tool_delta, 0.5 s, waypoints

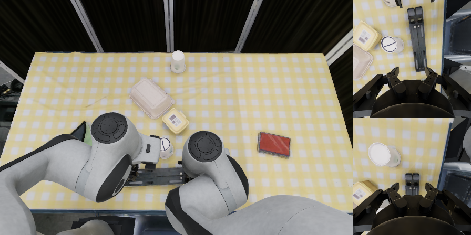R 54 756 113, 0 100 -1, 4 -1 -100, 78. L -133 724 145, 0 100 0, -11 0 -99, 78. Camera 841, -1 92 38, 100 1 0

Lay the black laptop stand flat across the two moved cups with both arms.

R499501562500500500501 L501500500500500500501
